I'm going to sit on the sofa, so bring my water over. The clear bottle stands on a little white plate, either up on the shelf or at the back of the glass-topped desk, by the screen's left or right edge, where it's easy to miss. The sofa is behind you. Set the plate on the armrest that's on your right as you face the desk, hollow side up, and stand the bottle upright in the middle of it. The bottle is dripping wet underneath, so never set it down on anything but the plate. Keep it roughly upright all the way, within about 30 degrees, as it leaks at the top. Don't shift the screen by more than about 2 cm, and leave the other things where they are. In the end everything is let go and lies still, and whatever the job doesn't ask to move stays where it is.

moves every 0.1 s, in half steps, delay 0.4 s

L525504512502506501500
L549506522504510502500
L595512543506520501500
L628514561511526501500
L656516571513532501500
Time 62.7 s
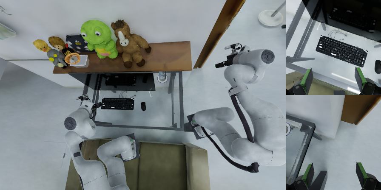C571 R619722378487588545596500528088e609668230 L370719305486586548595498531087e430678165

L670518575515534500500
L678522577515536500500
L680524578513536500500
L681530572514532498500
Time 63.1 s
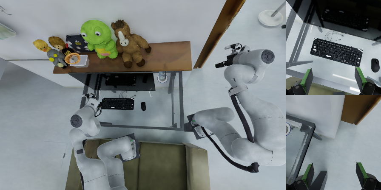C571 R619722378487588545596500528088e609668230 L382721311489586551598500521087e426678165

L683534566514528498500
L684542554517524497500
L685546543517520497500
L685552528520516496500
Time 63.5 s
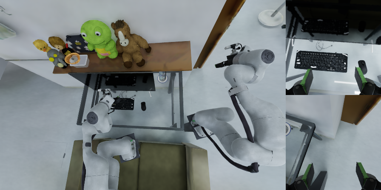C571 R619722378487588545596500528088e609668230 L408724322498581558600501502087e417675165

L686554517520512494500
L686558508521510492500
L685560505521508492500
L679562507523504493500
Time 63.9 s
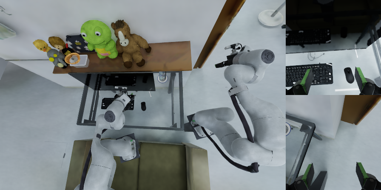C571 R619722378487588545596500528088e609668230 L436730330506576565599502489087e413668173

L672562517525498494500
L668560531527492495500
L673560540528486495500e718600514
L675566549530478496500e730658488
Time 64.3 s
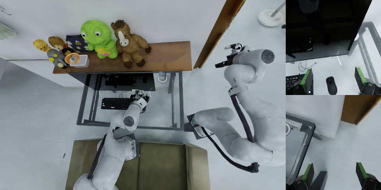C571 R619722378487588545596500528088e609668230 L465739330512568573599501483087e421663182

L675572556536470499500e729718466
L654576572540462503500e720766457
L623580587542454508500e696800460
L575566609541454512500
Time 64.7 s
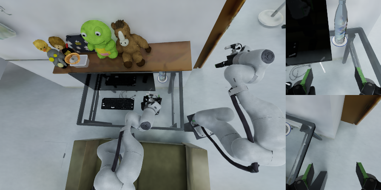C571 R619722378487588545596500528088e609668230 L490749331513559579599499484087e444668188

L549544619541458512500
L526524626533466509500
L510514628523472506500
L499508623516478503500
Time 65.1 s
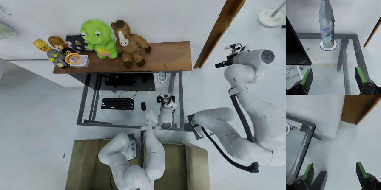C571 R619722378487588545596500528088e609668230 L514762337503552586600497499087e470691188

L492506618513480501500
L490506603509484500500
L492506591508484502500
L495506568508488502500
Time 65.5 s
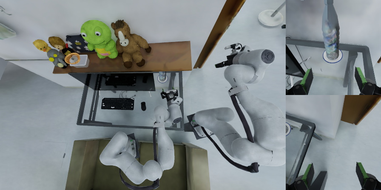C571 R619722378487588545596500528088e609668230 L518769354485540591599501516087e484719193

L499504550508490502500
L501500531508494502500
L501496516508496502500
L500494509508498502500
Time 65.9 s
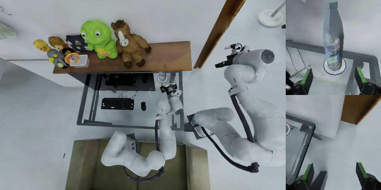C571 R619722378487588545596500528088e609668230 L515771369478538590597500524087e489725206

L499492506508498502500
L498492505508498502500
L498492505508498502500
L498490505507498503500e501518498
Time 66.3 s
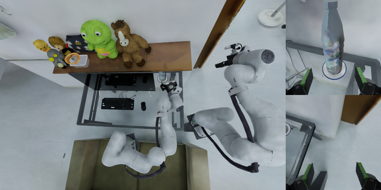C571 R619722378487588545596500528088e609668230 L516772373476538589597500526087e490727211

L498490505505498502500e501514498
L498488504
L499490502
L498494499
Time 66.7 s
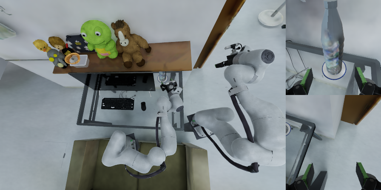C571 R619722378487588545596500528088e609668230 L516772373476537590596500526087e490728211

hold
hold
L497502497
L499502497
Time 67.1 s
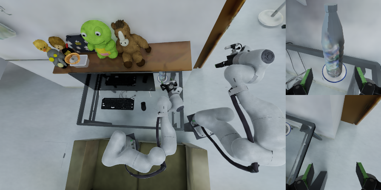C571 R619722378487588545596500528088e609668230 L516771374475535590596500527087e490730211

L499502497
hold
hold
hold
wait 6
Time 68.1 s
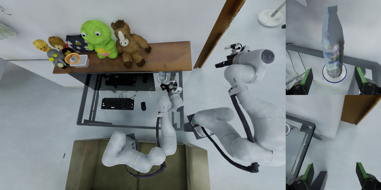C571 R619722378487588545596500528088e609668230 L516771374474534590596500527087e490730211

L497504507
L492508518
L488516536
L484522554
L484526574
L489528587e506500588
L493526593e504502597
L494526594
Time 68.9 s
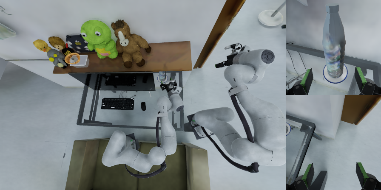C571 R619722378487588545596500528088e609668230 L514771375473535590596501528087e490730212

L499522590500504496500
L501518584500504496500
L504512572500506496500
L506510564501506498500
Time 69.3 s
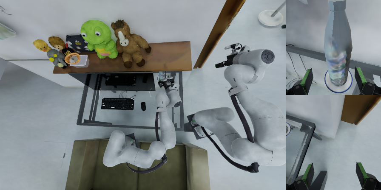C571 R619722378487588545596500528088e609668230 L509775385472535589596502530087e491730221

L506508553501506498500
L506508545e494498548
L507506534
L506506525
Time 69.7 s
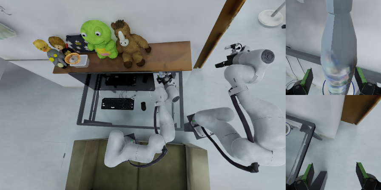C571 R619722378487588545596500528088e609668230 L507777395472536589595500530087e491731231

L507506519499506497460
L509506515499506497460
L509506515499504497460
L504508515499504497460
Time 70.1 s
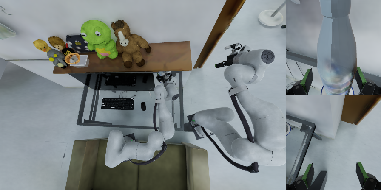C571 R619722378487588545596500528088e609668230 L506777400472535589595501530087e490731236

L504508515501504498460
L505508513501504498460
L506508507
L505508502
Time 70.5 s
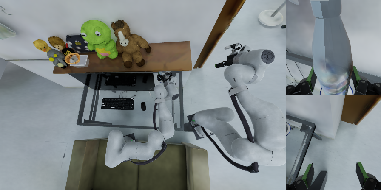C571 R619722378487588545596500528088e609668230 L507777400473535589596501529073e490730237

L505508498
L504508495
L504508495
L504508495
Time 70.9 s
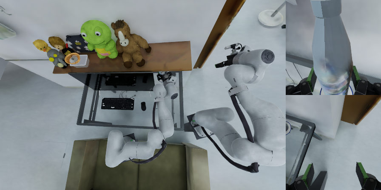C571 R619722378487588545596500528088e609668230 L507777402474535590596500528072e490730238

L504508495
L504508495
L504492495
L504476495
L506460487
L508442482
L515434458
L516424437
R485500480497508503500 L519428401500502504490
R467500461492518507500 L514432372501502507490
R441498427486532511483 L513438346503506508490
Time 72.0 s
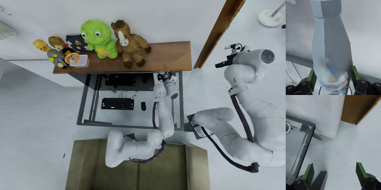C571 R619722378487588545596500528088e609668230 L508776402475536590596498527072e490729237

R420496400483544514483 L512438330503508508490
R400492368480554519471 L509438322506510507490
R390490351481560522486 L510436320506512505490
R386492340481564522475 L497424329507516503490
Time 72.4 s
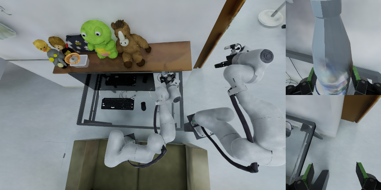C571 R617723376487589543597502524087e608669229 L516774391479538590597497524072e490725228

R386494340481566522486 L486412342508520502490
R387500343481568522475 L459386363507526499490
R389502348481568522486 L438366377507530499490
R385516371484564521477 L410346393504534500490
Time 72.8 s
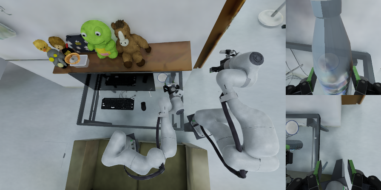C571 R603722360489594532599512497056e599675221 L523774365485539591599500517072e488721206

R381528391486560520489 L393340403501536503490
R373550427492552518491 L376342419497534503490
R369570454495546515500 L369352431495532502490
R364586480498540514500 L360364451493526501490
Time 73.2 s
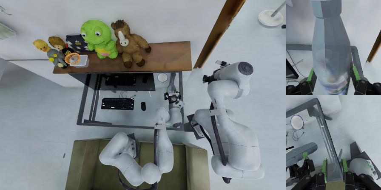C571 R584721338488597522591520463030e591689209 L525763344499535594600499501072e480713187

R362596494500536513500 L358372468493522501490
R359598506502534514500 L359376482493518501490
R359596510502532514500e518522490 L364376489495516502490
R357594509504530515500e520504496 L372376492496516500490
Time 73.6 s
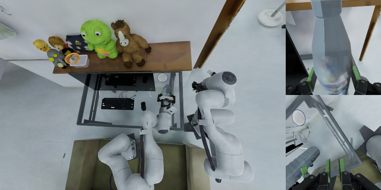C571 R564727327484597517577523440020e585701204 L513739334516532593599500483072e464693178

R355592509501530516500 L380376493498516499490
R357594509499528517500 L389384493498514499490
R361594516496528518500 L399390491499514502490
R392598534499522517500 L416402490499512502490
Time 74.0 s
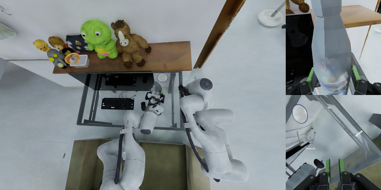C571 R541741328482596519565526428020e582705202 L493719332524535591597500475072e441673178

R418598550501516516500 L429410487502510501490
R464600578510510516500 L446422484504508502490
R502602602518504515500 L457428483504506502490
R538608619525498513500 L473442483505504502490
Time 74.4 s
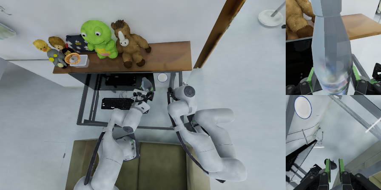C571 R520756329477594524552533421020e581705203 L476703333530536588595498468072e416664180

R563612628528496511500 L483456484
R573614628529494509500e351456604 L491466485
R575612629529494509500e334486618 L493472486
R561604622527494508500 L492472488
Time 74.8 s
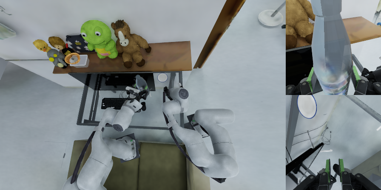C571 R513771340471590533546543422020e571700208 L468696334533536587594498465072e402663180

R544594621524496509500 L492472488
R515578608521494507500 L494474489
R495564597517492506500 L496478489
R479544585514492502500e420570573 L497488492
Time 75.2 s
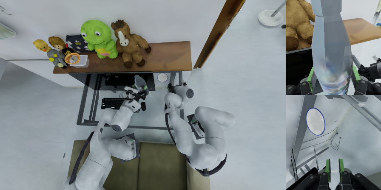C571 R523788358464582545546557432020e550697220 L467695333533536587594498465072e400664179

R470532574512492499500e440570554 L499496497
R470522561510494498500 L499504502
R472518551510494498500 L500508504
R482512540508494497500 L502508505
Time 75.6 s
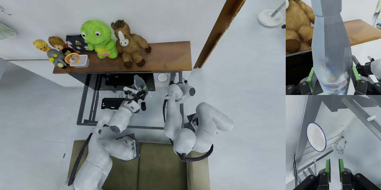C571 R527802372459577550545564437020e531701237 L466691332534535587593500464072e398666177

R490510535508496497500 L503508503
R497504530508496497500 L503508503
R504500524508498497500 L503508503
R506498520507498499500 L503506503
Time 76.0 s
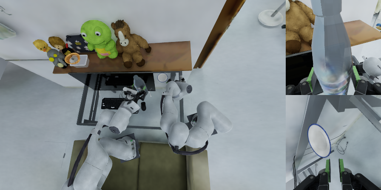C571 R522807379458576549546565439020e524705246 L466690331534535588593500464072e397667176

R507498519507498499500 L503504503
R507496519507498499500 L503500503
R507496519507498499500 L503498503
R510498518507500499500 L503496503
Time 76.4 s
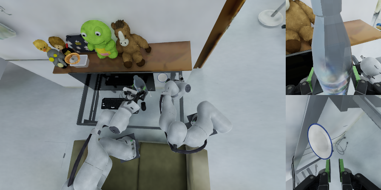C571 R520808381458576549547565440020e523707247 L466691331534535587593500464072e397667176

R509498513 L501496503
R507500508 L501494503
L501494503
L501496503
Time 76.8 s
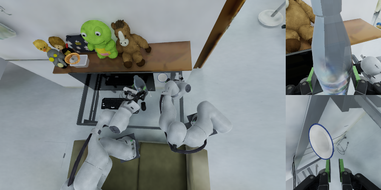C571 R520808381457575550547566441020e522708247 L466692331534536587593500464072e397666177

R495498496
R496498494
R496498494
R498498495
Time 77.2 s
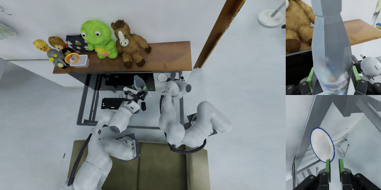C571 R521808383458575552549567443020e521713246 L466692331534535587593500464072e397666177

R498498495
R498498495
R498498495
R498498495
R500498496
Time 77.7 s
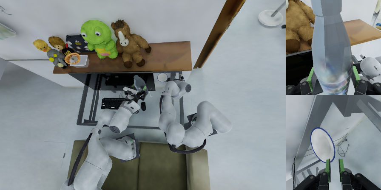C571 R521808384458575552548567443020e521713246 L467691332534535587593500464072e398666177

hold
hold
hold
hold
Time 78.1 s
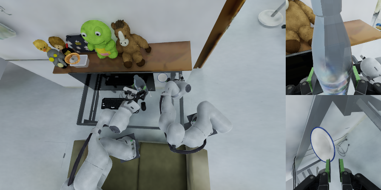C571 R521808383458575552548567443020e522713246 L467691332534535587593499464072e398666177

hold
hold
hold
hold
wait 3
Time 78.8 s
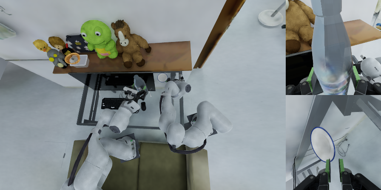C571 R521808383458575552548567443020e522713246 L467691332534535587593500464072e398666177

hold
hold
hold
R500504504
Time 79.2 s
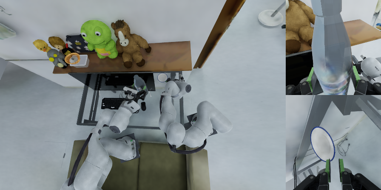C571 R521808383458574552547567442020e522712246 L466691332534535587593500464072e398666177

R498508510
R498510514
R497514521
R496516523
R495520526
R492524527
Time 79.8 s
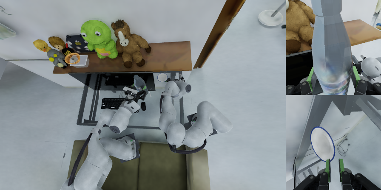C571 R521808383458574552547567443020e522712246 L466691332534535587593500464072e398666177

R491524524
R491526524
R492526523
R493528521e483522527
R494530519e483524527
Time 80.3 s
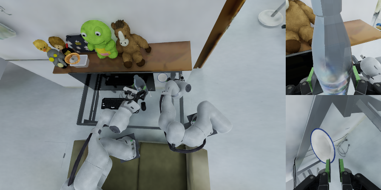C571 R521808384458575552547567442020e521712248 L466691332534535587593500464072e398666177

R494532519
R494532517
R494532517
R496532518
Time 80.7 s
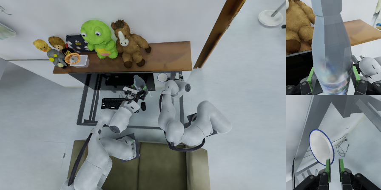C571 R521810385458575551548566442020e520712250 L466691332534535587593500464072e398666177

R496532518
R495532520
R497532521
R497534521e485532524
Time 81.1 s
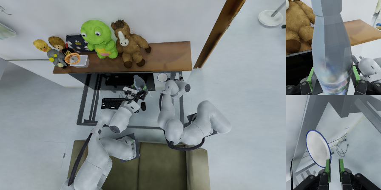C571 R521813385458575551548566442020e519713251 L466691332534535587593500464072e398666177

R500500500500500500500
R500500500
hold
hold
